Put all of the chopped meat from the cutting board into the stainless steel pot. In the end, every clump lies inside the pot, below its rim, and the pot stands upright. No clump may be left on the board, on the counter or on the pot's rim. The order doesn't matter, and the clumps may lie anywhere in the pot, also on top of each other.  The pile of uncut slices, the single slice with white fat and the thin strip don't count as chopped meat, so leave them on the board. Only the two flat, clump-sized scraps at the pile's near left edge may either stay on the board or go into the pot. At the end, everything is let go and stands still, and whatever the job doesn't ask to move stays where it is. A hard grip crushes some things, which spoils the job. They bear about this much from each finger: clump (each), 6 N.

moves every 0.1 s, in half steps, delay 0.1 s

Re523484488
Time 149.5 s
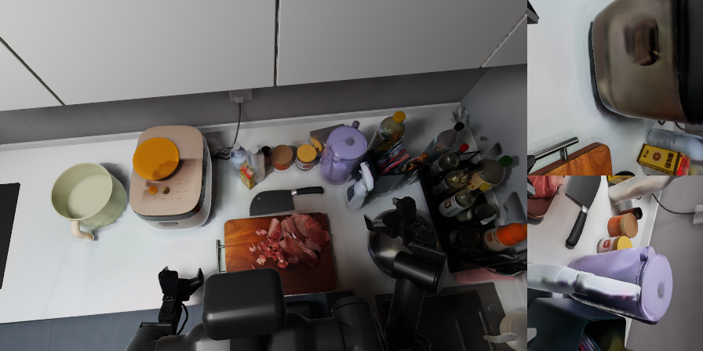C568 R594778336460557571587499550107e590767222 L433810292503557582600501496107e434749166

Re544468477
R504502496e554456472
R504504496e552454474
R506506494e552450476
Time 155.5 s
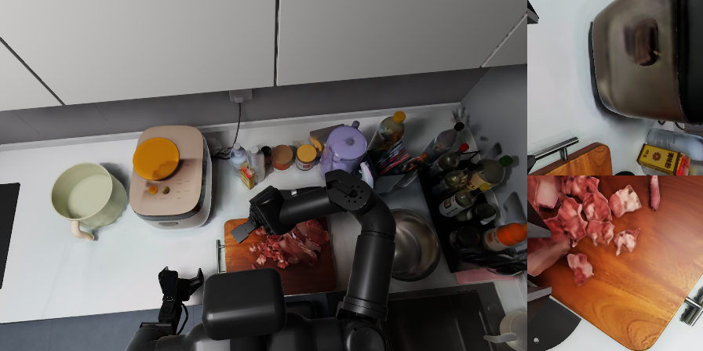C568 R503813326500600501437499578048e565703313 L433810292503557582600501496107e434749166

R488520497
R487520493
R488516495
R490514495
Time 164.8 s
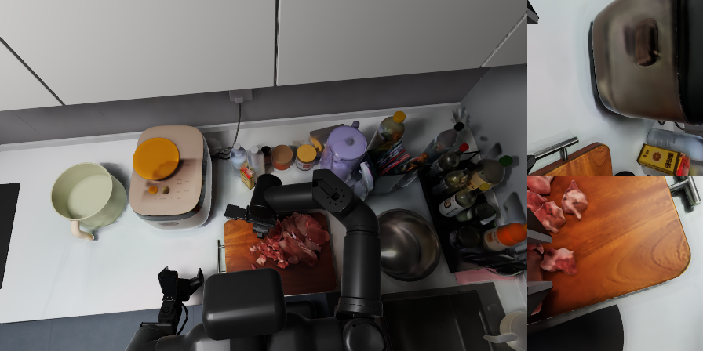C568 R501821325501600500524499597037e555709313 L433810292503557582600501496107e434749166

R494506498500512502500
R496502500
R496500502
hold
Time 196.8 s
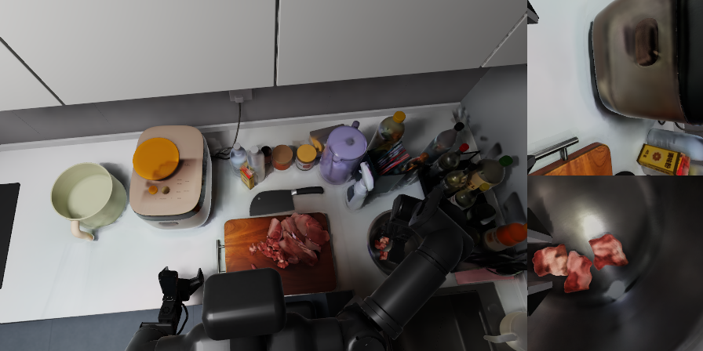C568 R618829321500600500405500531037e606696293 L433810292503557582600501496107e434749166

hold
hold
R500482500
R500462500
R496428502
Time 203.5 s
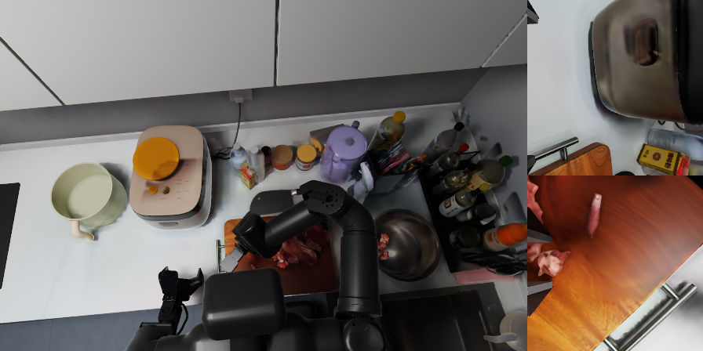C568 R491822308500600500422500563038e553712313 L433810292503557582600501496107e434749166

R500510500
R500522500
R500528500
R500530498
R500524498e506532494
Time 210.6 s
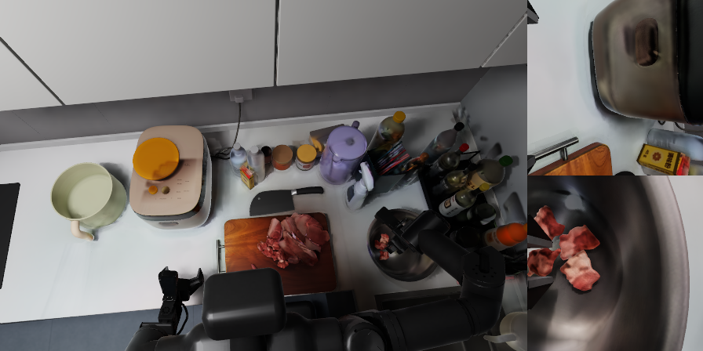C568 R622829312500600500574500567034e626708261 L433810292503557582600501496107e434749166

hold
hold
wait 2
R502480500
R500460500
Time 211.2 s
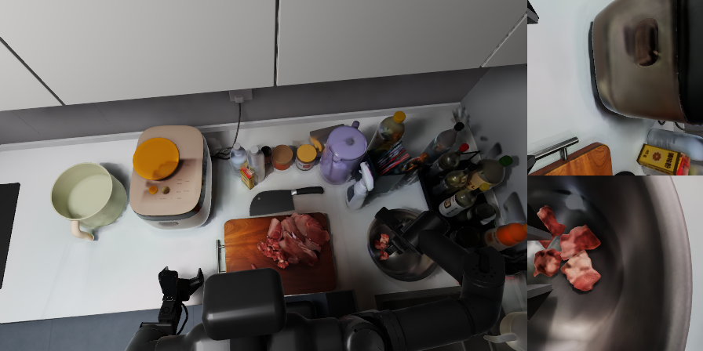C568 R622829311500600500574500567043e626708259 L433810292503557582600501496107e434749166

R493428508
R489404509
R473398514
R461402515
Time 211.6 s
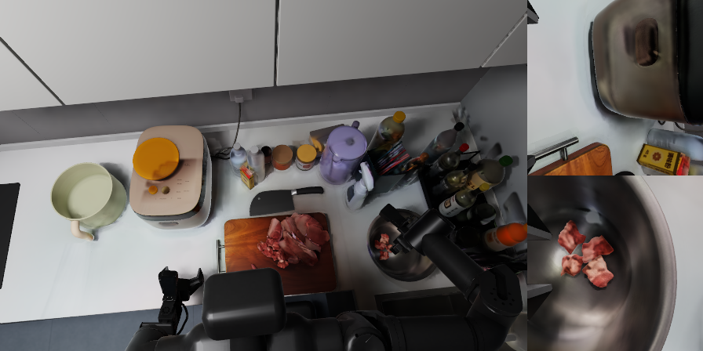C568 R622815310501600498574501567043e628708250 L433810292503557582600501496107e434749166

R471442512
R489480509
hold
hold
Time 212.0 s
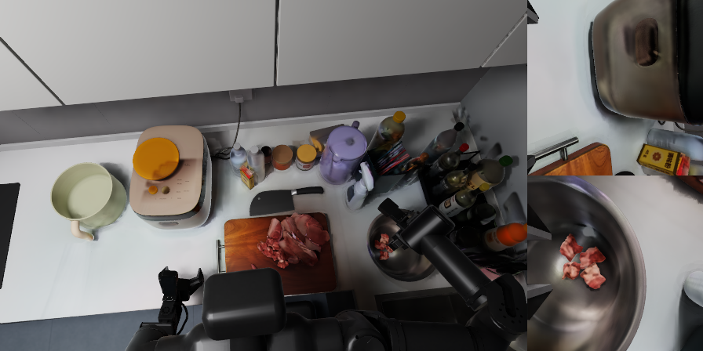C568 R618805312500600500574500567043e629709246 L433810292503557582600501496107e434749166

hold
R470498502
R440500501500496500500
R425500504500490500500
R430500502500490500500
R430500502500490500500
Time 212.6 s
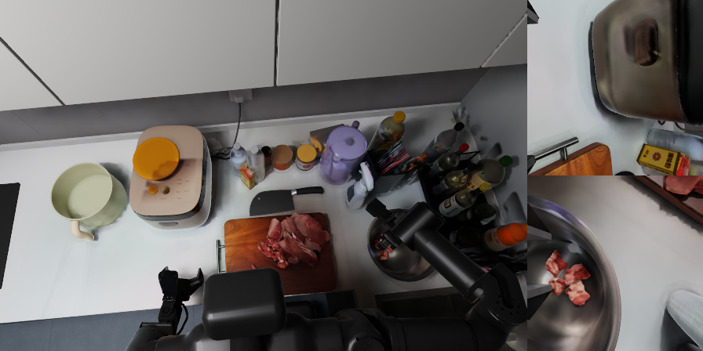C568 R606805312499600500572500569043e628707251 L433810292503557582600501496107e434749166

R430500502500490498500
R430500500500488498500
R430500500498488500500
R428502498498488500500
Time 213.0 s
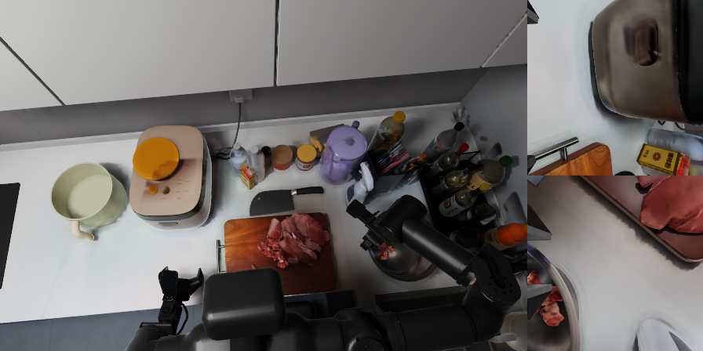C568 R592805312500600500568500573043e626704260 L433810292503557582600501496107e434749166

R430502502500486500500
R428502500500486500500
R428502500500486500500
R428502500500486500500
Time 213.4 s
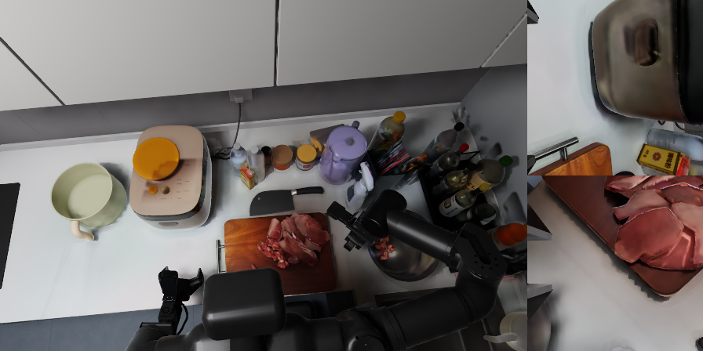C568 R577806312500600500562500579043e621701272 L433810292503557582600501496107e434749166

R428502500500486500500
R428504500500486500500
R428504500500486500500
R428502500500486498500
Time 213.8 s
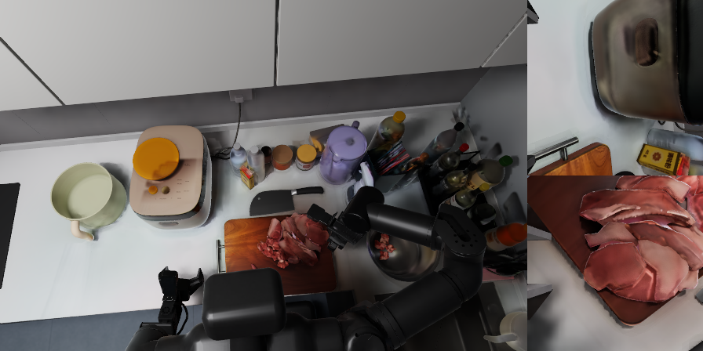C568 R562806312499600500554500584043e614700283 L433810292503557582600501496107e434749166

R428502500500486498500
R428502500500486500500
R428502500500486500500
R428502502500486500500
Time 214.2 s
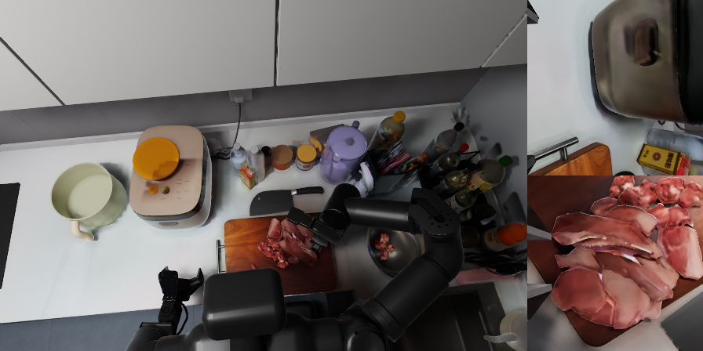C568 R548806311500600500546500589043e604699294 L433810292503557582600501496107e434749166

R426504502500488500500
R426504502500488500500
R426502500500488500500
R426504500500488500500
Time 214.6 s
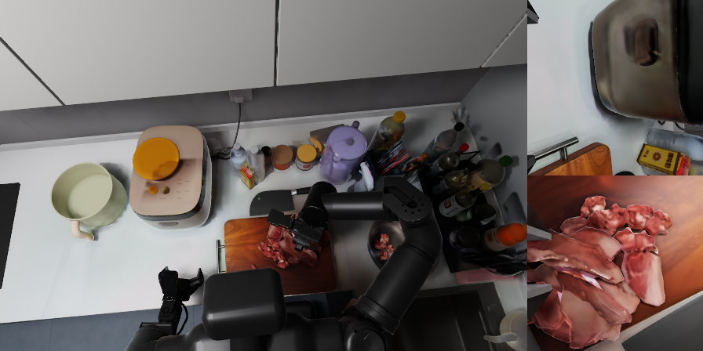C568 R533807312500600500539500592043e592699303 L433810292503557582600501496107e434749166

R426506500500488500500
R428510500500488500500
R428516502502490502500
R430524500500492502500
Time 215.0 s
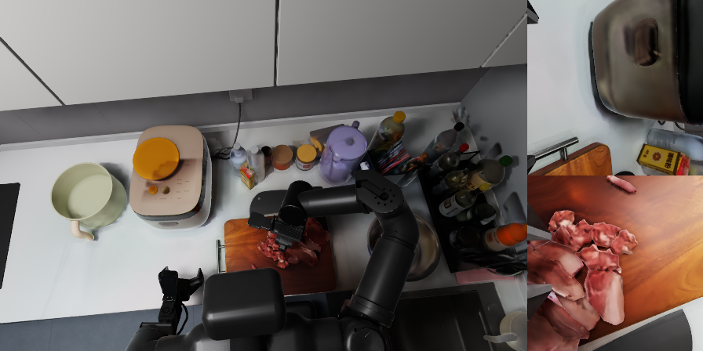C568 R519808312500600500531500595043e578701310 L433810292503557582600501496107e434749166

R432530497500492500500
R458518497
R466520497500496500500
R466526501
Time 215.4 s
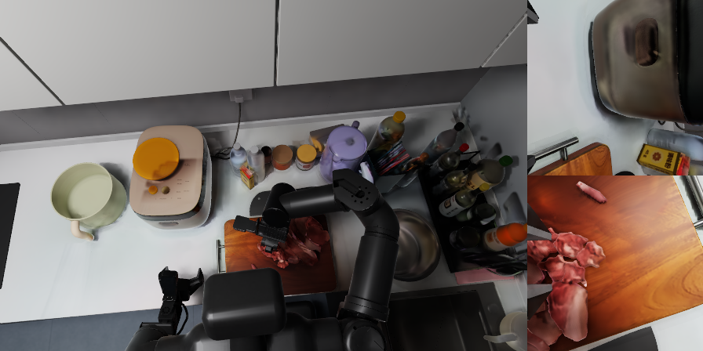C568 R508813312500600500527500596043e567705312 L433810292503557582600501496107e434749166

R462528495498496500500
R476516496
R482514499
R484516499
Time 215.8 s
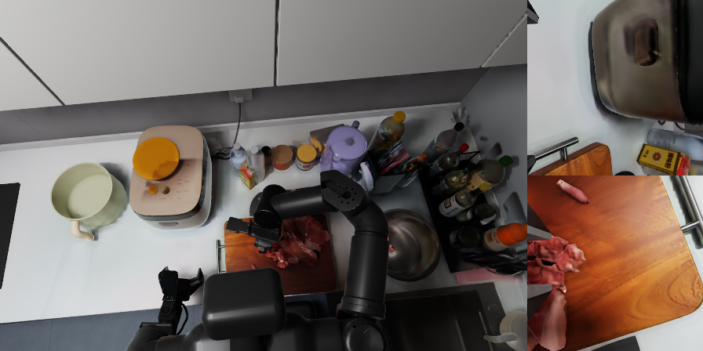C568 R503817312500600500526500597043e561708313 L433810292503557582600501496107e434749166

R482518497
R486516499
R488512499e496524498
R492510497e500524498
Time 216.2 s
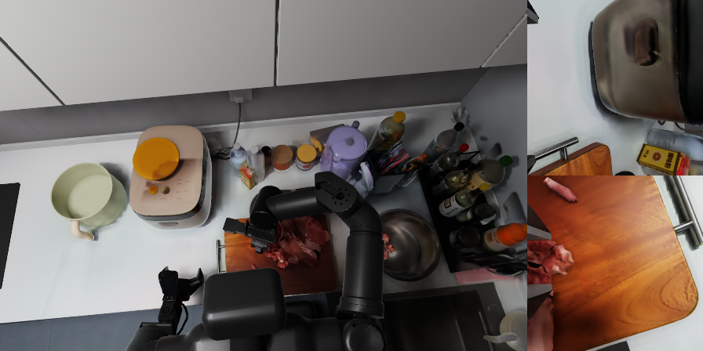C568 R500820312500600500525500597043e558710313 L433810292503557582600501496107e434749166

R490508497
R492508499
R490508499
R490508499
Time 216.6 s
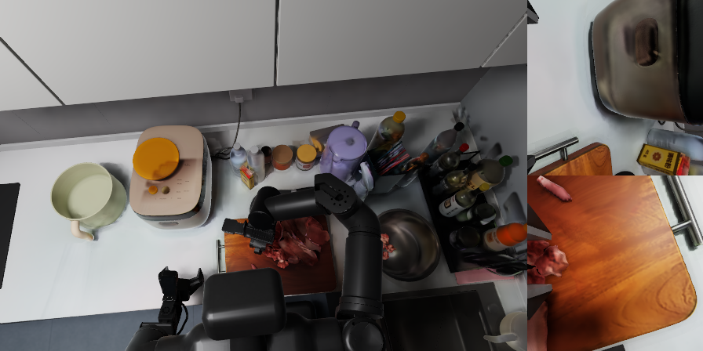C568 R499821312500600500526500597043e557713313 L433810292503557582600501496107e434749166

R494504500e502514498
Re506512498
hold
hold
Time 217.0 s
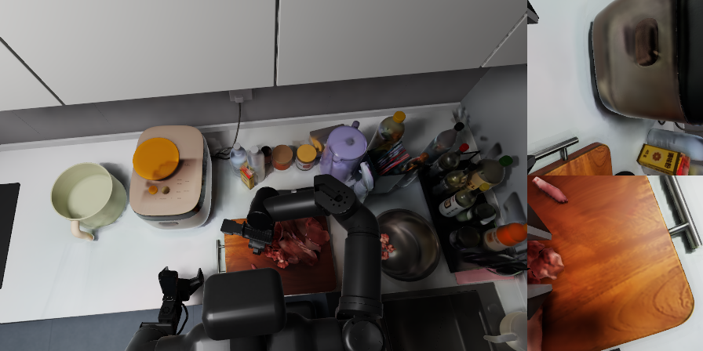C568 R498822311500600499525501597043e557715312 L433810292503557582600501496107e434749166

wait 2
R500512502502506500500
R502522502500512500500
R502528496498508500500
R504528498
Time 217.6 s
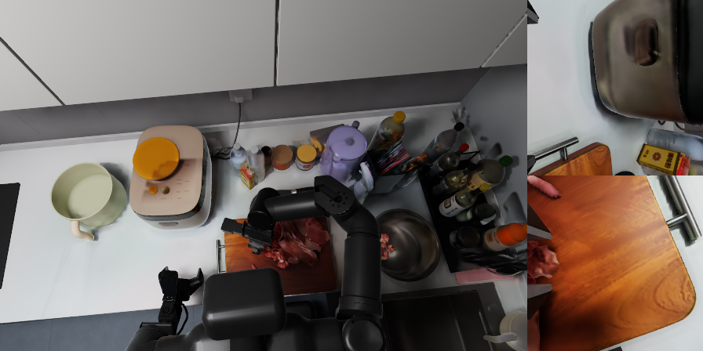C568 R498824312500600500530500595043e557717312 L433810292503557582600501496107e434749166

R500524496
R498518496e502526494
R498510496500500500483e504520494
R498504494498502502483
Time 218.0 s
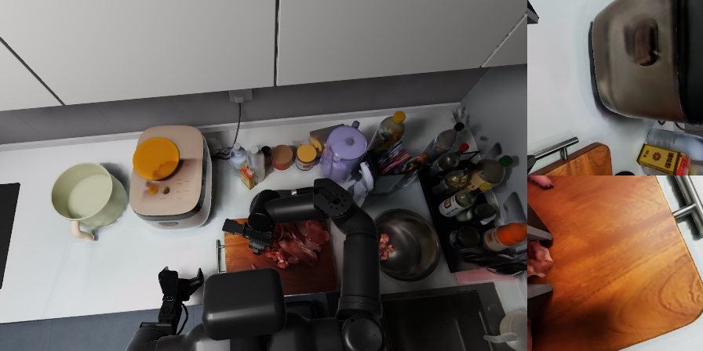C568 R498829312500600501530499595040e557721311 L433810292503557582600501496107e434749166

R498500496498500502488
hold
hold
hold
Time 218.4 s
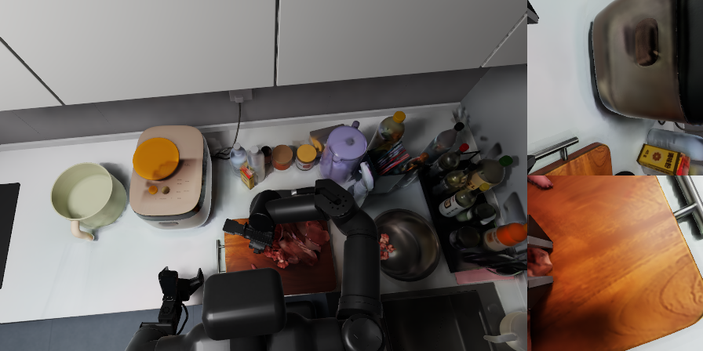C568 R498829312500600500530500595027e558721311 L433810292503557582600501496107e434749166

hold
R500492500
R500484500
R502460502
R504440502
R519420508
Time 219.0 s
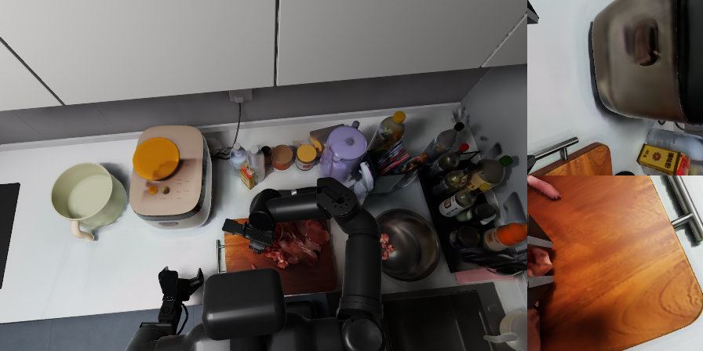C568 R498824311500600499530501595027e559718312 L433810292503557582600501496107e434749166

R537412509
R527446510
R507482509
hold
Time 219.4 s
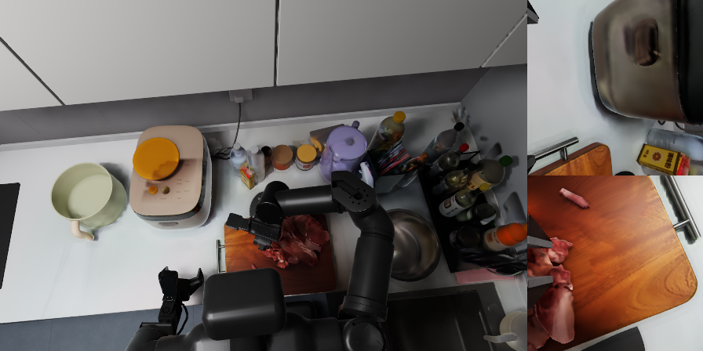C568 R503811312499600499530501595027e567710312 L433810292503557582600501496107e434749166

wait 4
R528490496
R557480494
R566478497
R567482495
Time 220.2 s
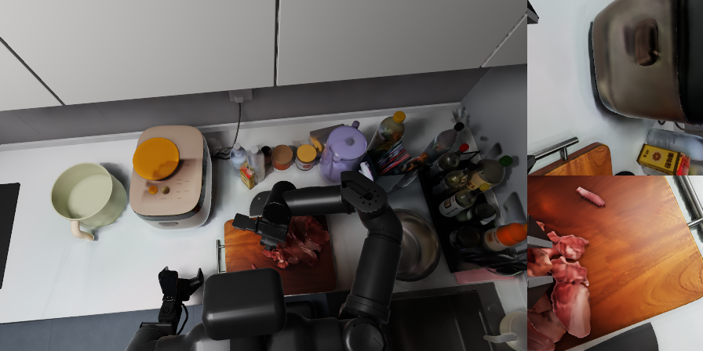C568 R510808311500600500530500595027e573709311 L433810292503557582600501496107e434749166

R569486493
R567488493
R569492491
R571496492
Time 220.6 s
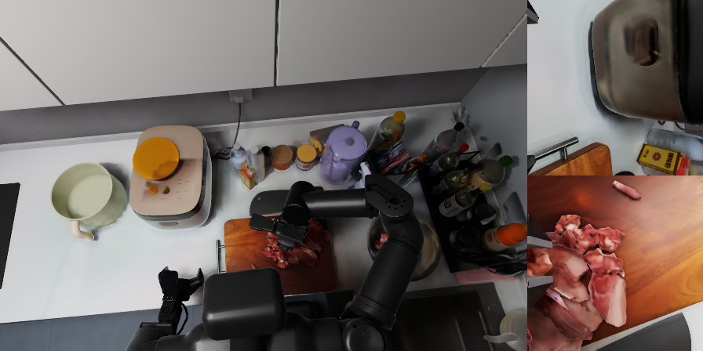C568 R523806310500600500530500595027e586706306 L433810292503557582600501496107e434749166

R569498491
R567498491
R571498492
R569498491
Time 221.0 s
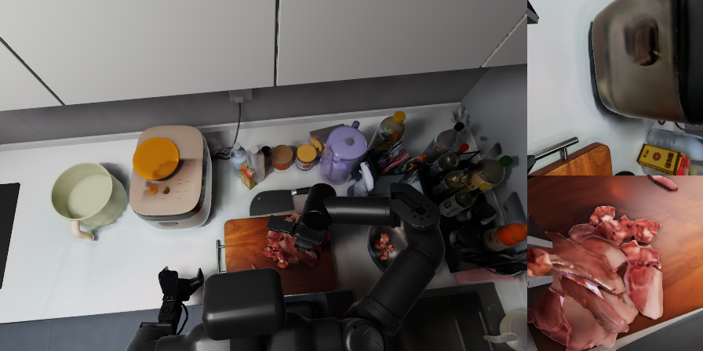C568 R538805309500600500530500596027e599705299 L433810292503557582600501496107e434749166

R569498491
R571498492
R569498491
R567500489500506500500e544486447
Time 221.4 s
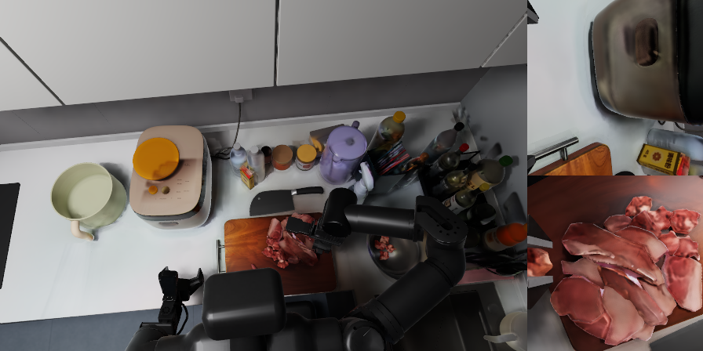C568 R552805308500600500530500596027e610704288 L433810292503557582600501496107e434749166

R571500490500510500500e545488441
R569498493500508500500
R567498493500510500500
R569498489500514500500
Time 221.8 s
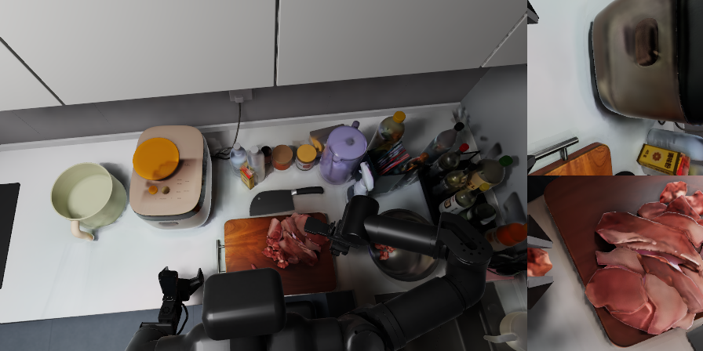C568 R566805307500600500534500594027e619702276 L433810292503557582600501496107e434749166

R567498489500514500500
R567500489500516500500
R569500489498518500500
R567500491498516500500
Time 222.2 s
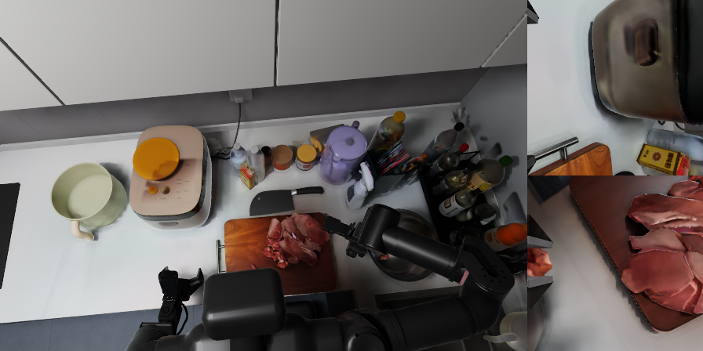C568 R580804305500600500543500590027e625704262 L433810292503557582600501496107e434749166

R567500493500516502500
R569500489500518502500
R565502487500518500500
R567500491500518500500
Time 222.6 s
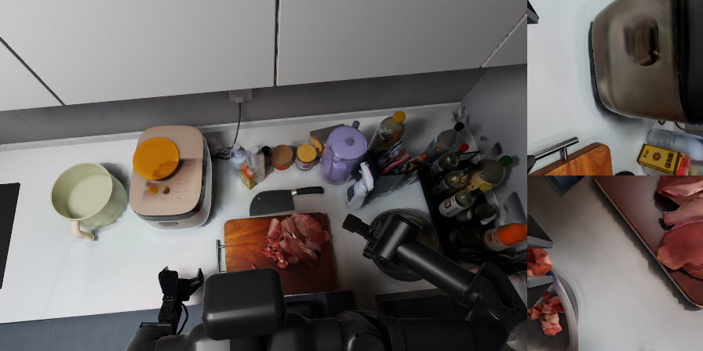C568 R594804304500600500553500585027e629708248 L433810292503557582600501496107e434749166

R571500492500518502500
R569502491500518500500
R569512489498516500500
R569522491500516500500
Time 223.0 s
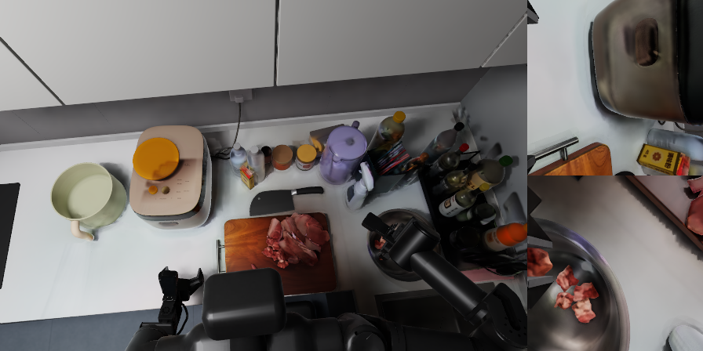C568 R608804302500600500562500578027e629709238 L433810292503557582600501496107e434749166

R565524491500516500500
R549542492498514500500
R539560491498512500500
R533560493498510500500
